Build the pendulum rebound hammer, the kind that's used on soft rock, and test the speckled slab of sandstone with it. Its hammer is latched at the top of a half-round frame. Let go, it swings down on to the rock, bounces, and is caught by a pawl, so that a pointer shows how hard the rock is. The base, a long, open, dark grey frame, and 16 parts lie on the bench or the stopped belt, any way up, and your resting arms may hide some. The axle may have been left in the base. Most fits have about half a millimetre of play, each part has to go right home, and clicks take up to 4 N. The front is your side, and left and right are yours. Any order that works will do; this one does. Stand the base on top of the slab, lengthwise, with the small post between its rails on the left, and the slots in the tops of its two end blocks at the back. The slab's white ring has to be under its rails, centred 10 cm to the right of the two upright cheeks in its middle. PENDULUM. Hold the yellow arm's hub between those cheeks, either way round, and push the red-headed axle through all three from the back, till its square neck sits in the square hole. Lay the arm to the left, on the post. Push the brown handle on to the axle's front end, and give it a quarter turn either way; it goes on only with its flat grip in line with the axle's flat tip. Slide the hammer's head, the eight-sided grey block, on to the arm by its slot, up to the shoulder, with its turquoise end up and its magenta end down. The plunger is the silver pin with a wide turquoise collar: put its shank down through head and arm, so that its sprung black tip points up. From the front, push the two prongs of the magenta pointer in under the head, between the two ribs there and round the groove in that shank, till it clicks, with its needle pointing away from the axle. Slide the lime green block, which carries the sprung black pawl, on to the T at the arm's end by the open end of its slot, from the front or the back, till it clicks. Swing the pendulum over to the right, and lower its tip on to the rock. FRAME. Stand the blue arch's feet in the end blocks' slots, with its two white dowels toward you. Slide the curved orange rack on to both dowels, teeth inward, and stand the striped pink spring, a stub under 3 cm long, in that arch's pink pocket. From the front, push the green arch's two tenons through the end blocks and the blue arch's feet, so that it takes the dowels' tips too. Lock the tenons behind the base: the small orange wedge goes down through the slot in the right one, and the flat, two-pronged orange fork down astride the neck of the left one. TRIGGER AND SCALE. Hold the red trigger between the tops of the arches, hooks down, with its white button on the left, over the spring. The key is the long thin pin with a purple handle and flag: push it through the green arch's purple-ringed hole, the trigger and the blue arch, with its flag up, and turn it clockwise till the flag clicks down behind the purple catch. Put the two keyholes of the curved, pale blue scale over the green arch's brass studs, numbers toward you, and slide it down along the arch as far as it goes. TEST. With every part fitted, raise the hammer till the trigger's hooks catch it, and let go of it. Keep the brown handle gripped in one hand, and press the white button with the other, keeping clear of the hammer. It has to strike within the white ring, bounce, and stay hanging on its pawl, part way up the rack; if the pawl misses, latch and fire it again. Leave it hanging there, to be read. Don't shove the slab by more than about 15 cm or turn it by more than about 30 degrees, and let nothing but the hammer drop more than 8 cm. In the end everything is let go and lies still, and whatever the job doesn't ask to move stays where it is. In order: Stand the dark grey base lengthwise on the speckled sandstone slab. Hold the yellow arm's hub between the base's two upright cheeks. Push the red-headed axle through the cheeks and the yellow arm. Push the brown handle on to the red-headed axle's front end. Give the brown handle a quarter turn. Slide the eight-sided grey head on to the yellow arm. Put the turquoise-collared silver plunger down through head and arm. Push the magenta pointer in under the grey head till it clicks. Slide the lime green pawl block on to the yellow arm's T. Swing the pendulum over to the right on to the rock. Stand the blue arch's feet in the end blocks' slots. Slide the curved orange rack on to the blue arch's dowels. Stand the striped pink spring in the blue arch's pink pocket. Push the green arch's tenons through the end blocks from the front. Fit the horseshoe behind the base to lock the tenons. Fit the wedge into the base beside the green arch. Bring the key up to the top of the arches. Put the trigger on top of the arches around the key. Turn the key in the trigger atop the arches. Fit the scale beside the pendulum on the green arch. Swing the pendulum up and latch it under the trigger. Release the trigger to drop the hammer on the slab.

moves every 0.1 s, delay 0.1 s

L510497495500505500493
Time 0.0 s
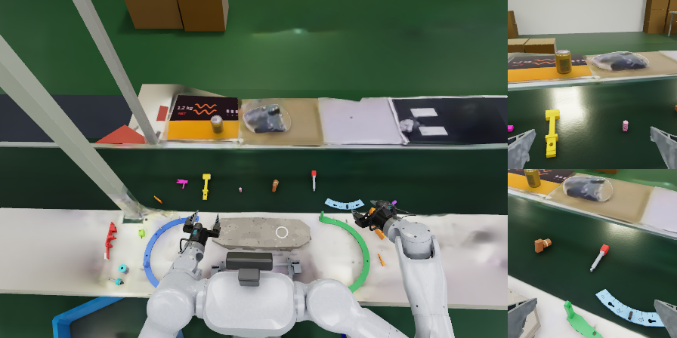C557 R592750374470559575593499537082e603713248 L447779380516526595599500483083e412752245

L520494490501509501493
L529494492501513502500
L536497495500516502500
L527497499500512501500
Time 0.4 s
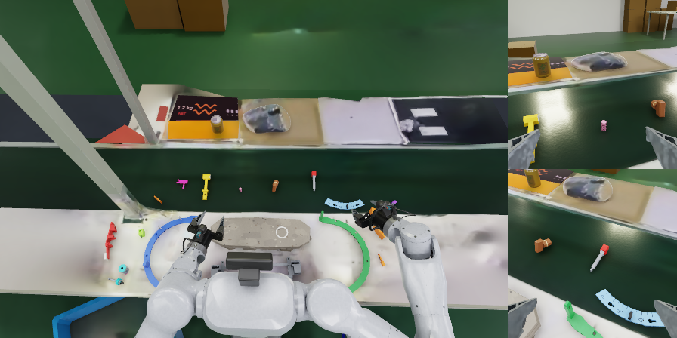C557 R592750374470559575593499537082e603713248 L458777378532526591594502467076e408751246

L527498497500512501500
L533500494500516502500
L524500495500512502500
L523502493500512503500
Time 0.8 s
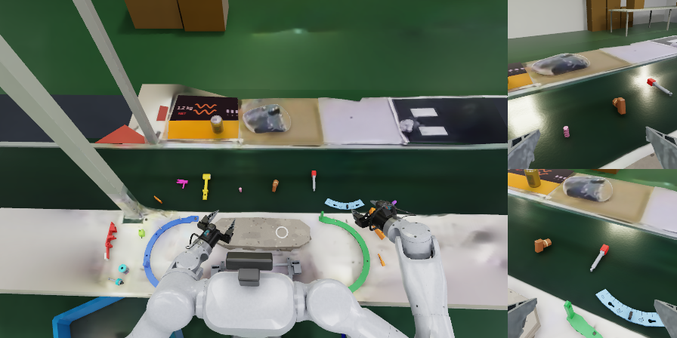C557 R592750374470559575593499537082e603713248 L468776376546527584587504451076e403751252

L531503488499516504500
L520502492500510503500
L518503490500510503500
L526507484498515504500
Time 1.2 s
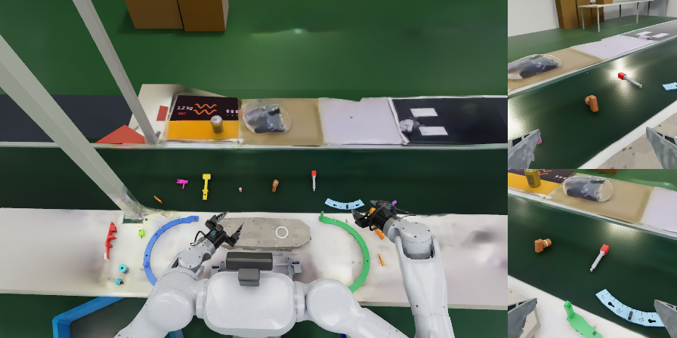C557 R592750374470559575593499537082e603713248 L478777372559530575577507437076e398751258

L527510479497518505500
L524510478498518506500
L519513476497518507500
L517514474497517507500
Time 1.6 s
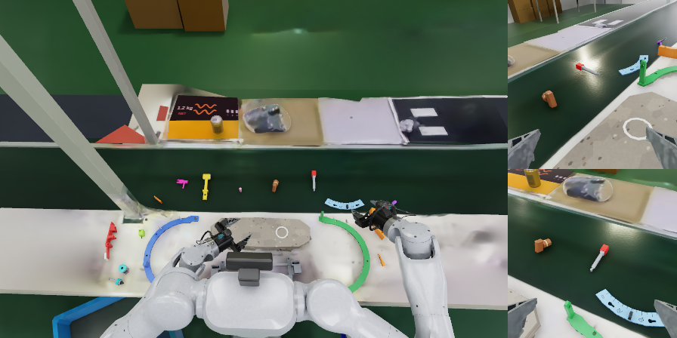C557 R592750374470559575593499537082e603713248 L488782363573538556558509419076e393749265

L512517473496517508500
L509518471495517508500
L503519472496516509500
L500520470495515510500
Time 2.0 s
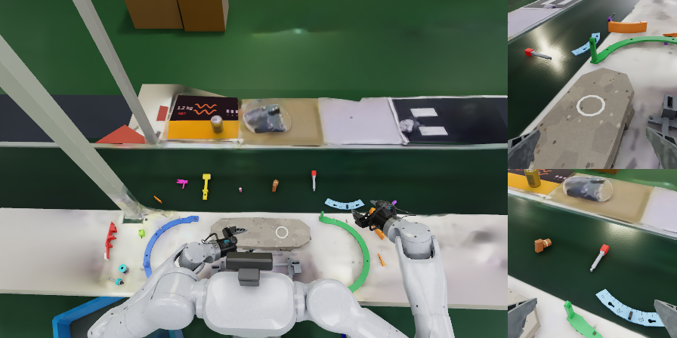C557 R592750374470559575593499537082e603713248 L492789351579549536536509407076e388746272

L494521470495515510500
L491519471495514510500
L493513483497508507500
L493510486497507505500
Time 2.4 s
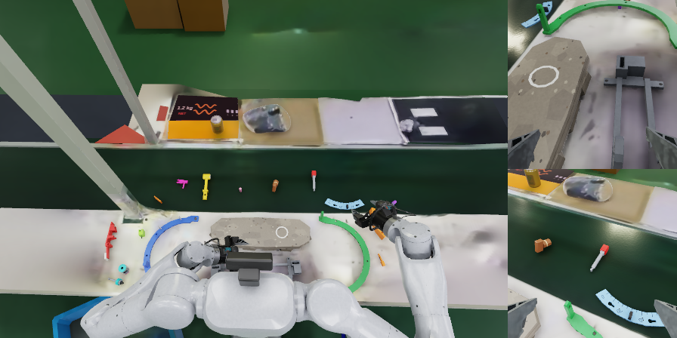C557 R592750374470559575593499537082e603713248 L489796341577561518519506402076e384742277

L491511484496508506500
L489513485496507507500
L492510488497505505500
L497509491498504503500
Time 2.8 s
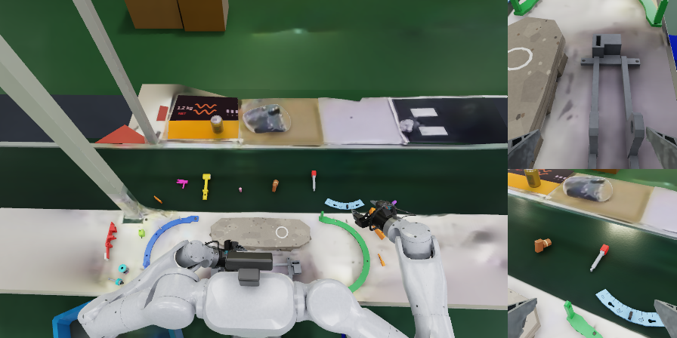C557 R592750374470559575593499537082e603713248 L486800335573567508509502400076e382740279

L500509494499503503500
L501508496
L502507496499501501500
L502507496498502501500
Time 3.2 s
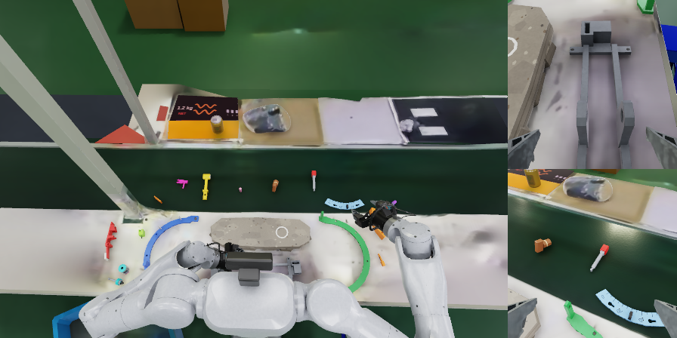C557 R592750374470559575593499537082e603713248 L486803333572570505506501400076e383741280

L502507496
L501507497499501502500
L501504498
hold
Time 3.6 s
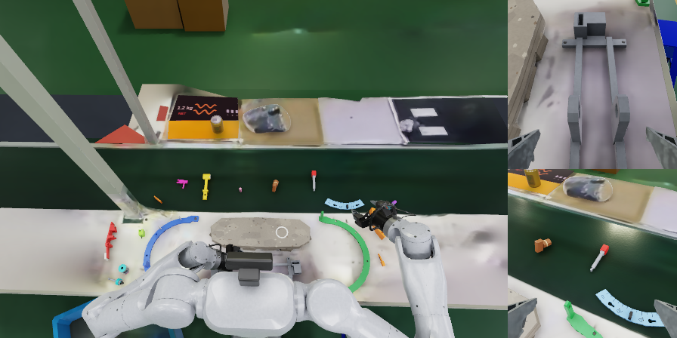C557 R592750374470559575593499537082e603713248 L486806332570571503504499400076e383743281

hold
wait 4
L504505498
L508510497
L513512497
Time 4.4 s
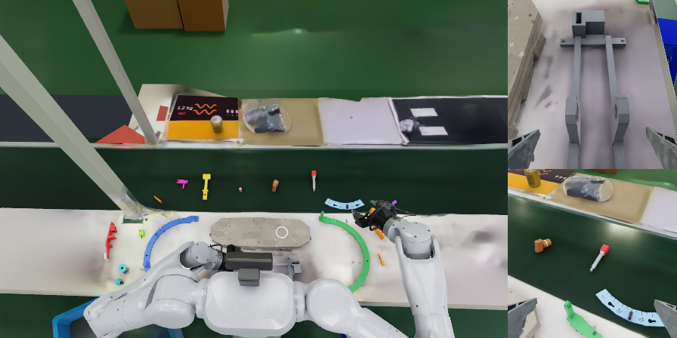C557 R592750374470559575593499537082e603713248 L488808331570572502504499400076e385745281

L514512499
L512511500
L507506501
L506505501
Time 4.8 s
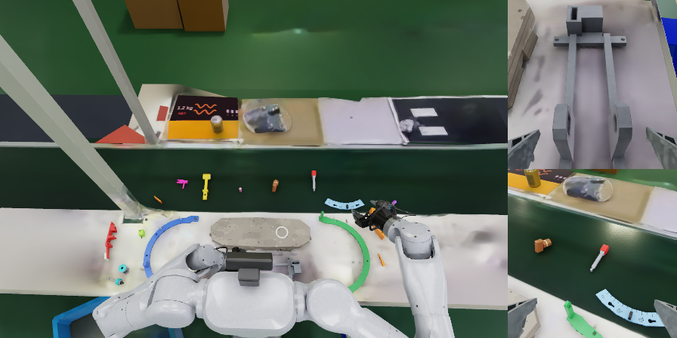C557 R592750374470559575593499537082e603713248 L492812331570571502504499400076e388750281

L506505501
L506506500
L505504501
L505504501
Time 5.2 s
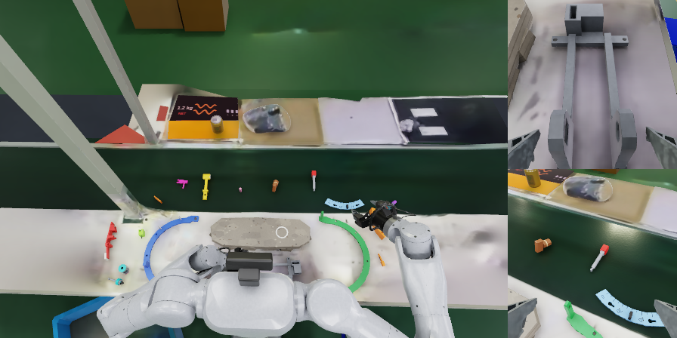C557 R592750374470559575593499537082e603713248 L494814331570571502504499400076e390752281

L506505501
L505505501
L503502501500500499460
L501500501500500499460
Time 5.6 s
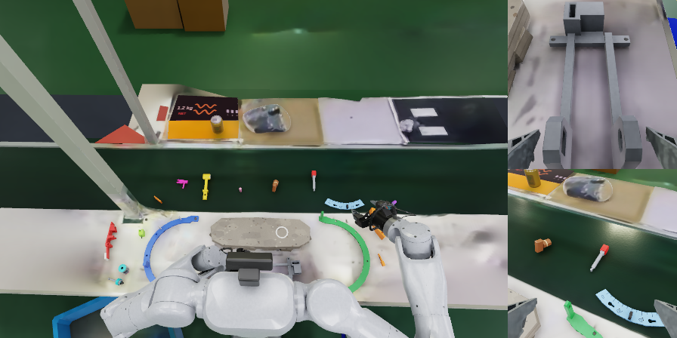C557 R592750374470559575593499537082e603713248 L496816331570571502504499400063e392754282

L500500501500500500460
L500500500500500500460
L500500500500500500460
L500500500500500500460
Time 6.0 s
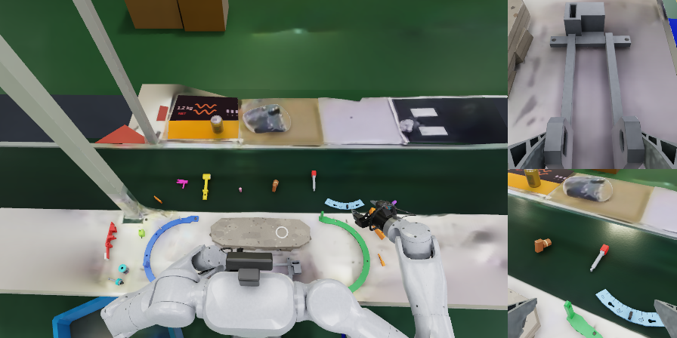C557 R592750374470559575593499537082e603713248 L496816331570571502504499400056e392754282

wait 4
L500496500
L500492500
L501480507501501500490
L504469513502502499490
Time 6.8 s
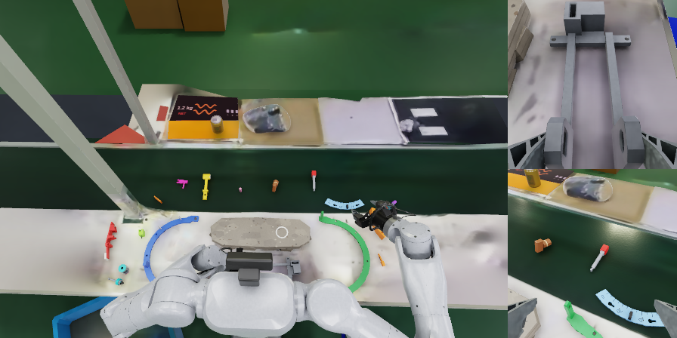C557 R592750374470559575593499537082e603713248 L495814331569572501504498400056e392754284

L507468526504503499490
L507475533504504500490
L507478537504505500490
L506485523503503500490
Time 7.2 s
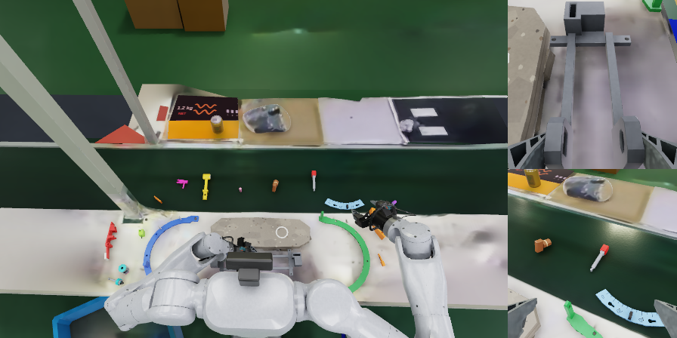C557 R592750374470559575593499537082e603713248 L497805341569573499498501400056e393755291

L506493525502502499490
L507498530501503499490
L507497540
L506496527502501500490
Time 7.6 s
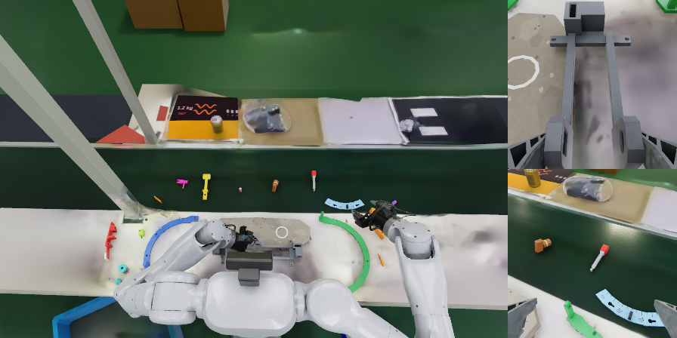C557 R592750374470559575593499537082e603713248 L498804353568573499496502400056e397758300

L505496525500501500490
L505495528
L505494532500500498490
L505494525
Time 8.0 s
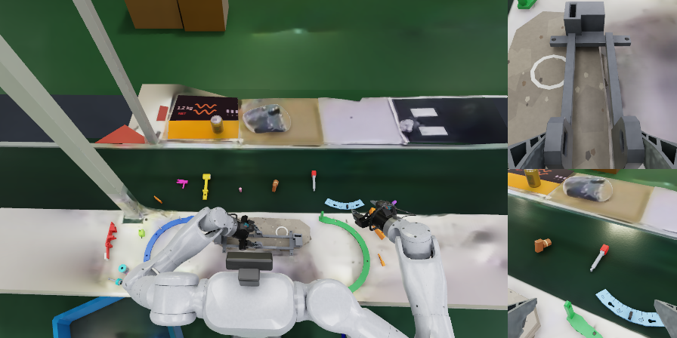C557 R592750374470559575593499537082e603713248 L499804363568573498496501400056e402759308

L505495516
L504497513
L504498511500501498490
L503499511
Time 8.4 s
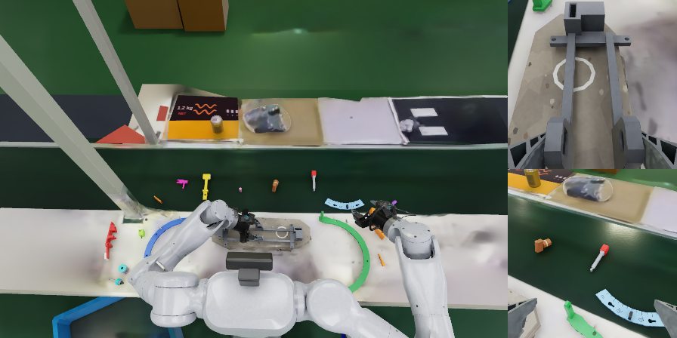C557 R592750374470559575593499537082e603713248 L500805369568573497496500400056e405760313

L503497510499500498490
L503497508
L503497508
L503497508
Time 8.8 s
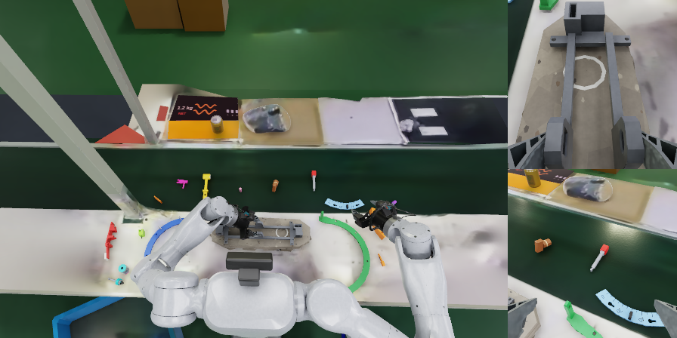C557 R592750374470559575593499537082e603713248 L500805372569572497496499400056e406760315

L503497507500500499490
L503496504
L503496502
L502496501
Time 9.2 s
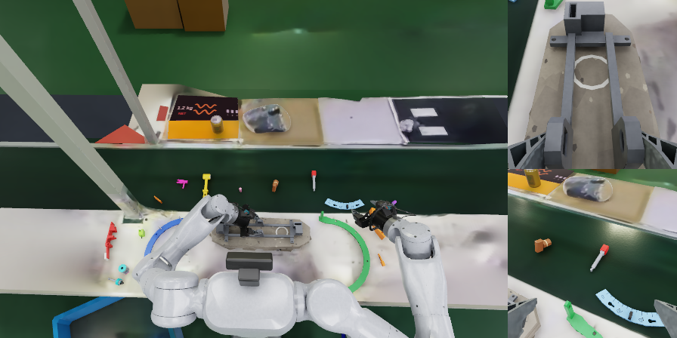C557 R592750374470559575593499537082e603713248 L500806373569572496496499400056e407760316

L502496501
L502495501
L502495501
L502496501
L502497500
L501498500
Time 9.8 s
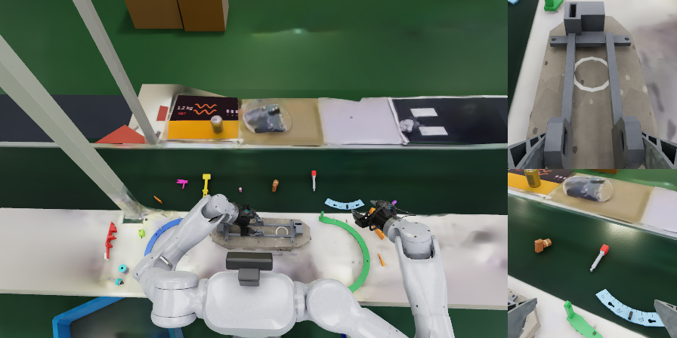C557 R592750374470559575593499537082e603713248 L500805374570572496496499400056e407760316

hold
hold
hold
L500503500
L500506499
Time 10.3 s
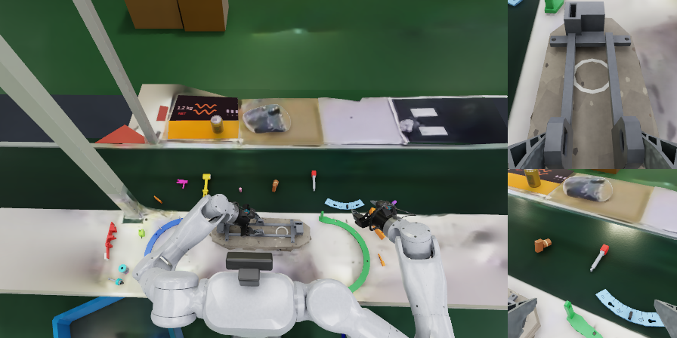C557 R592750374470559575593499537082e603713248 L501805374570572496496499400056e407760316

L499506499
L499506499
L500506500
L500507499
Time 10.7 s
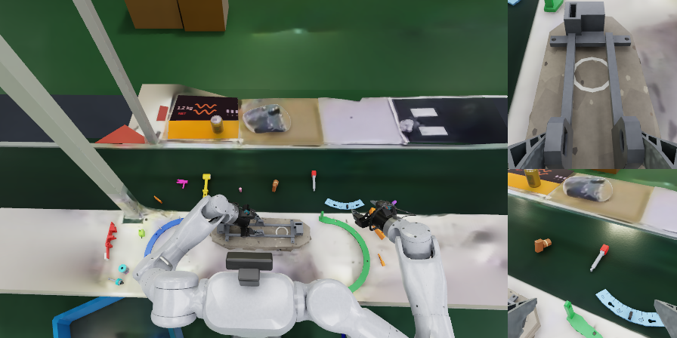C557 R592750374470559575593499537082e603713248 L501806374570571497496499400056e408760316

L500507499
L499505499
L499503499
L499502499
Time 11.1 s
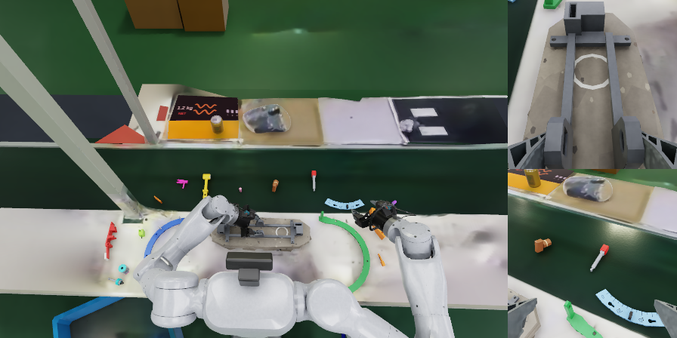C557 R592750374470559575593499537082e603713248 L501808374570571497496499400056e408760315

L500502499
L500502499
L499502499
L499502499
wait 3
L500501500500500501514
L500501500500500501511
L500501500499500501509
hold
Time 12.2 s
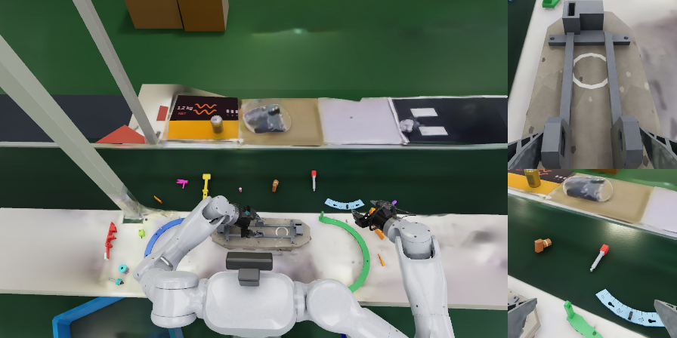C557 R592750374470559575593499537082e603713248 L501808373569572496496499400066e408760316

hold
hold
L496497500
L494494500
L492492501
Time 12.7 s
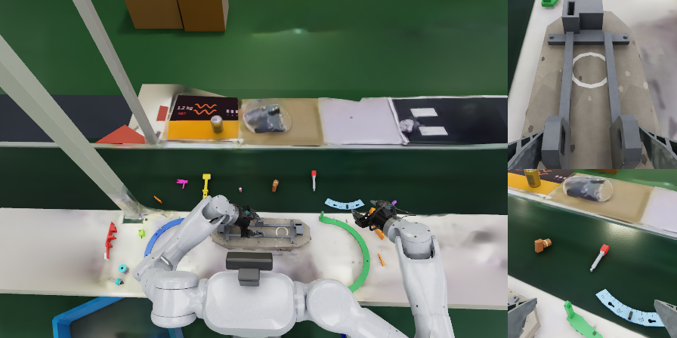C557 R592750374470559575593499537082e603713248 L500807373569572496496498400066e407760316

L493493501
L494494501
L494494501
L494495501
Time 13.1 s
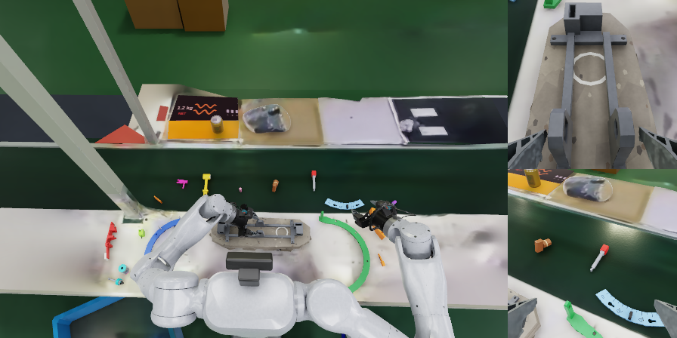C557 R592750374470559575593499537082e603713248 L497805373569572496496498400066e405759315

L495495501
L496495501
L496495501
L496497501
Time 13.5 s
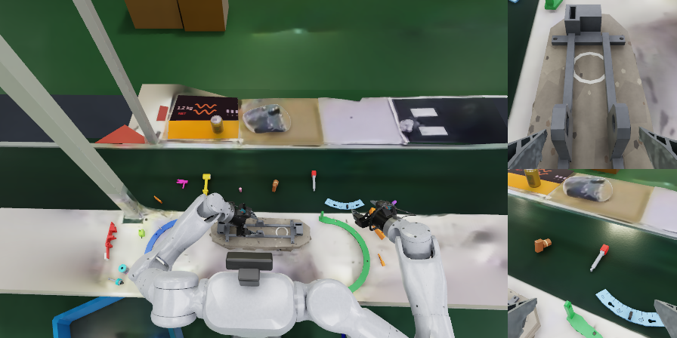C557 R592750374470559575593499537082e603713248 L496803373569572496496498400066e404758315

L496496501
L496496501
L496496501
L496496501
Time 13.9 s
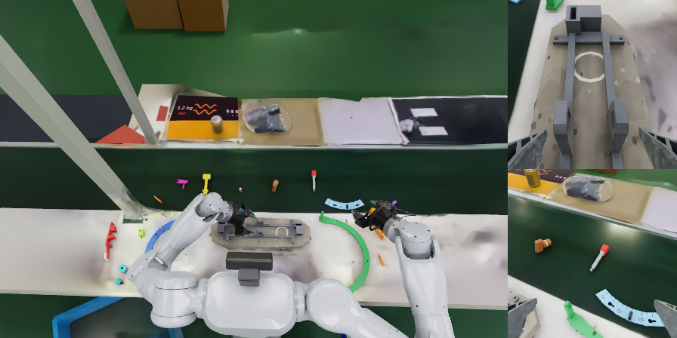C557 R592750374470559575593499537082e603713248 L495802373569572496496498400066e403758315

L496495501
L496495501
L496495501
L496496501
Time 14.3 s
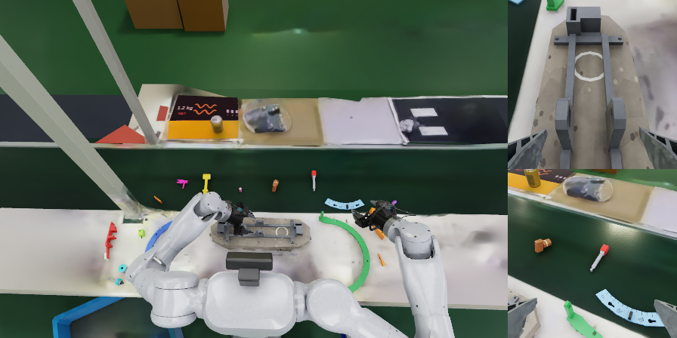C557 R592750374470559575593499537082e603713248 L493801373569572496496498400066e403757315

L498497501
L499498501
hold
hold
R498504504499501500464
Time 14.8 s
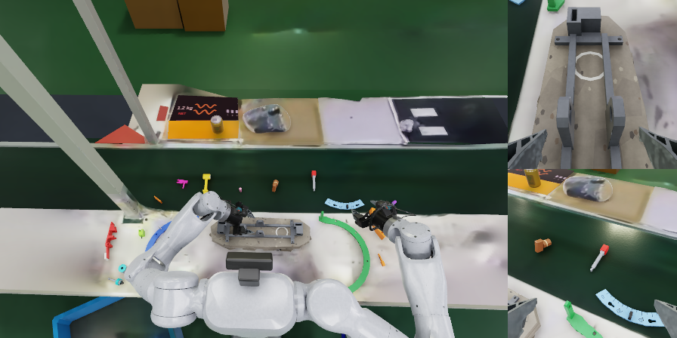C557 R592750374470559575593499537082e603713249 L493800374569572496496498400066e402757315

R497509508497503500464
R494511510496503500477
R493508508497502500495
R493508508
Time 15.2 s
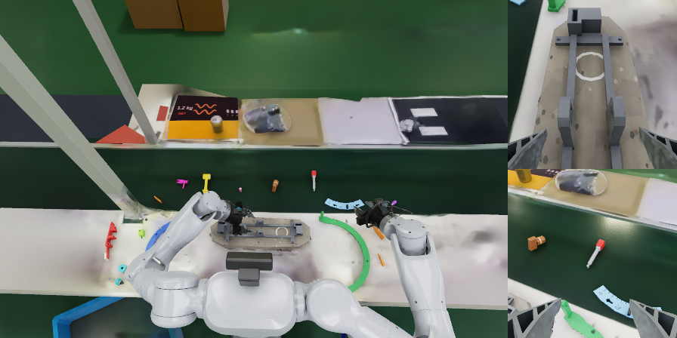C557 R592753377474562574595501532047e604713252 L493800374569572496496499400066e402757315

R494509510499501500500
R494510511498501500500
R494510511498501500500
R495510511498501500500
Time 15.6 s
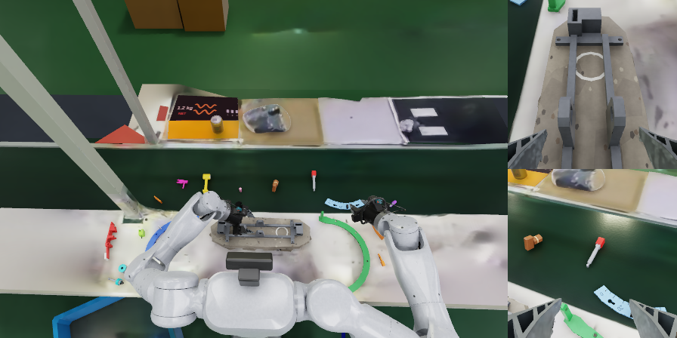C557 R590757381476564573595501531047e606713256 L493800374569572496496499400066e402757315

R495510510498502500500
R495510511
R494509509498501500500
R495509509
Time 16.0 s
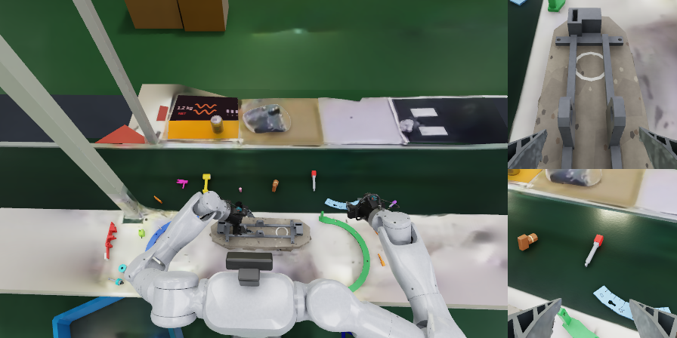C557 R588761385478566572596502528047e608712261 L493800374569572496496499400066e402757315

R495509510498501500500
R495510511498502500500
R494510511498502499500
R494510511
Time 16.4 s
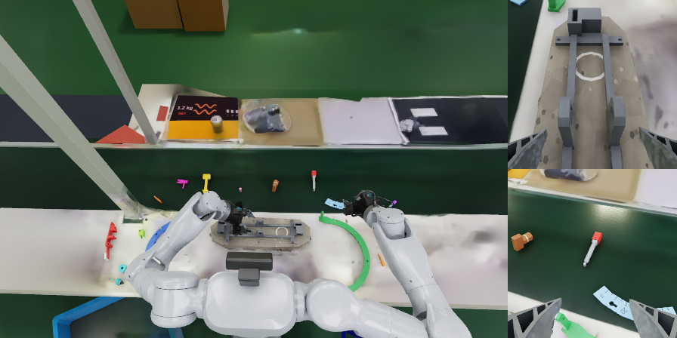C557 R587765389480568571597502525047e610711266 L493800374569572496496499400066e402757315

R494510511498501500500
R495510511
R495509510499501500500
R496509509498502500500
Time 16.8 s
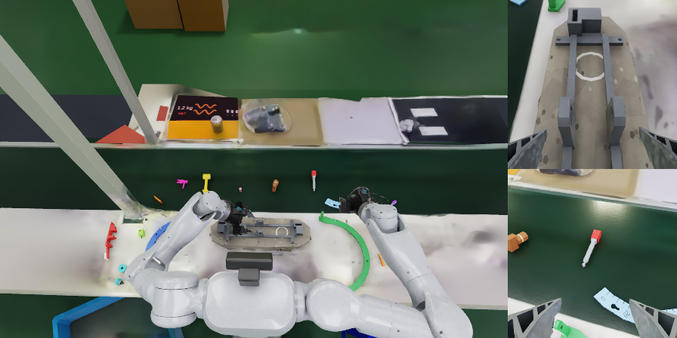C557 R585769393482569570597503523047e612710272 L493800374569572496496499400066e402757315

R495510509
R495510511498501499500
R495512510498502499500
R494511510498501500500
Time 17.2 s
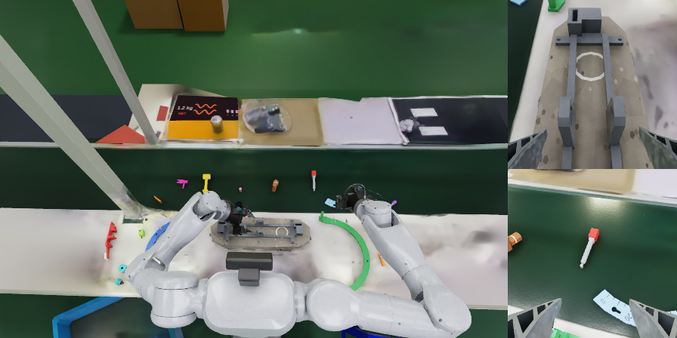C557 R584772397484571569598503519047e613708278 L493800374569572496496499400066e402757315

R494512510498501500500
R495511511498502499500
R495511508
R495510508498501500500
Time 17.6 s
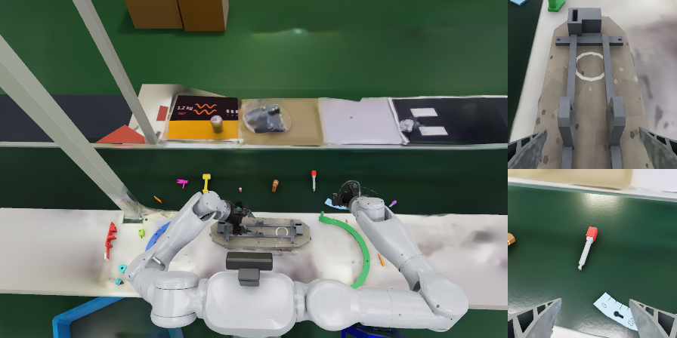C557 R582776401486572568598503517047e613707285 L493800374569572496496499400066e402757315

R496511509
R494511511498501499500
R495512510498502499500
R494512510498502500500
